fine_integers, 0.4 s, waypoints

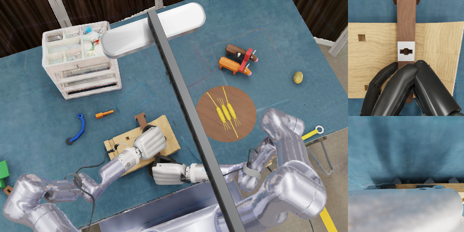R 275 1 29, 58 3 -81, -5 100 0, 34, tips -14 96 116, -32 120 142, -31 74 86, -43 74 67, -58 71 57. L 351 6 47, 18 -1 -98, 7 -100 2, 23, tips 19 96 115, 44 113 140, 34 77 77, 47 83 63, 62 81 51. Camera -24 59 1262, 33 -12 -94, -35 -94 0
27460,57,2888,-606,25177,253,3429,-1434,9554,11608,-3182,11970,14232,-3122,7413,8620,-4261,7420,6710,-5839,7121,5714,35067,617,4673,31135,1091,2813,2344,1938,9641,11530,4388,11270,14038,3373,7691,7702,4666,8350,6257,6157,8075,5130

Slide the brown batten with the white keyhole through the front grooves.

27559,-17,2874,-471,25175,359,3183,-1438,9548,11617,-3185,12007,14242,-3115,7414,8603,-4261,7420,6710,-5839,7121,5714,34359,630,4619,31089,905,2772,0,1976,9594,11625,4393,11317,14055,3373,7691,7701,4666,8350,6257,6157,8075,5130
